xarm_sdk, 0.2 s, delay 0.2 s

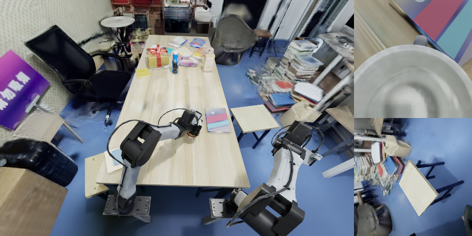R 234 -506 222, 41 -69 -59, -46 41 -79, 98. L 435 -84 77, 61 -48 -62, -61 -79 2, 78. Camera -113 34 802, 64 -1 -77, 2 -100 3
right.set_servo_cartesian([234.3, -506.2, 221.9, -127.0, -8.8, -142.8])
right.set_gripper_position(849)
left.set_servo_cartesian([435.4, -84.2, 76.9, 178.4, -51.4, -36.1])
left.set_gripper_position(679)

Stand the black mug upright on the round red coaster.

right.set_servo_cartesian([234.3, -506.2, 222.0, -127.0, -8.9, -142.8])
left.set_servo_cartesian([435.6, -84.4, 77.3, 178.4, -51.5, -36.1])
left.set_gripper_position(846)
